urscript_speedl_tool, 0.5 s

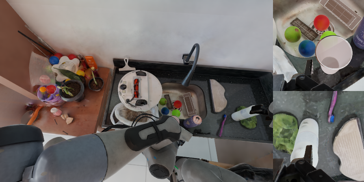R 652 661 179, 7 98 16, -90 0 43, 75. L 218 747 137, 41 71 57, 81 0 -58, 88. Camera 949, 0 90 44, 100 0 0

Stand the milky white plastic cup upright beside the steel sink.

speedl(in_tool([0.000, 0.000, 0.000, 0.00, 0.00, 0.00]), a=5) # right
rq_move(37) # right
speedl(in_tool([0.000, 0.000, 0.000, 0.00, 0.00, 0.00]), a=5) # left
rq_move(0) # left
